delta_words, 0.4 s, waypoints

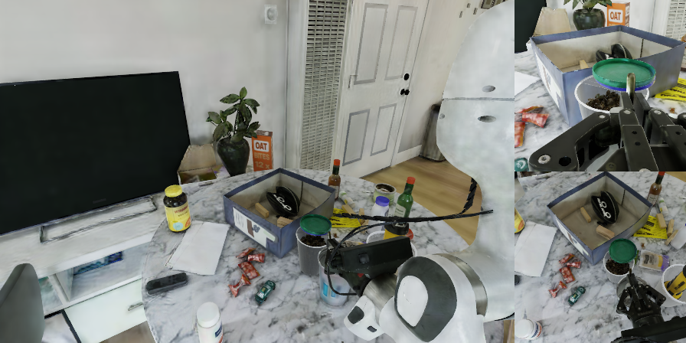R 179 456 499, -27 17 95, 96 3 27, 9. Camera 601, -1 45 90, 100 2 0

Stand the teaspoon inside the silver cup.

R left 1 down 2 tipaway 1 close 9
